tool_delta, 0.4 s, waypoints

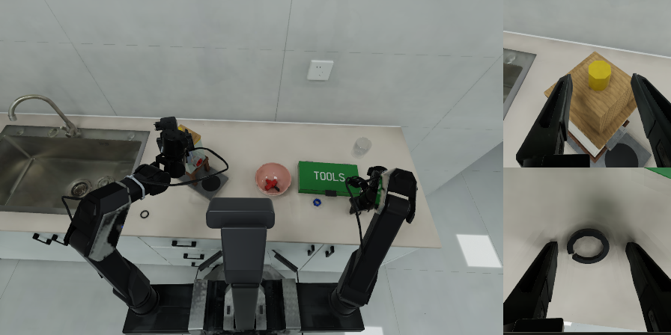R 438 969 396, 1 100 1, 97 -1 25, 51. L -235 660 535, -18 34 93, 98 0 19, 49. Camera 981, 1 85 52, 100 -1 0

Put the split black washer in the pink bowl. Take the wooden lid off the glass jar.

R500500492500500500449 L485500538501500500501
